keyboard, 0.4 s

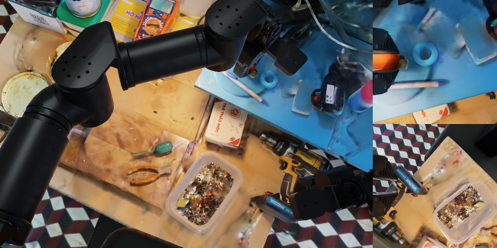R 267 884 55, -17 98 -4, -26 -1 97, 22. L 154 882 376, 9 99 9, -69 12 -71, 27. Camera 1108, 0 97 25, 100 0 0

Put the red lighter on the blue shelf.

L> f1 z11
